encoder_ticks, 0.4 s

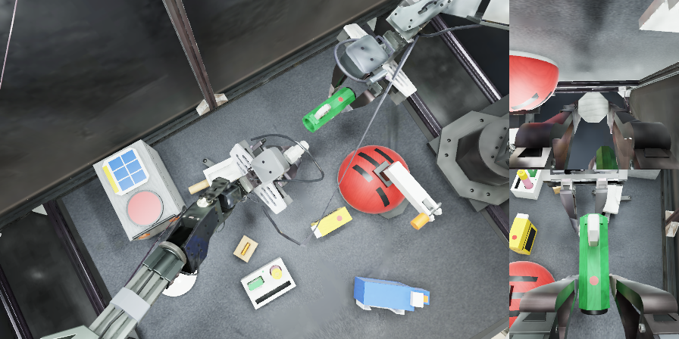R joints -60 -9 26 39 61 -82, 245 -193 186, -7 61 -79, 99 12 1, 31. L joints 28 25 16 -121 17 134, 217 -82 96, 11 -87 -49, 99 10 3, 26. Camera 131 52 753, 15 -8 -99, -51 -86 0
1370,1951,2346,2495,2747,1112,31,2362,2337,2235,666,2239,3567,26

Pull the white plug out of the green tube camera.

1372,1951,2346,2495,2747,1113,0,2337,2448,2168,505,2291,3703,1
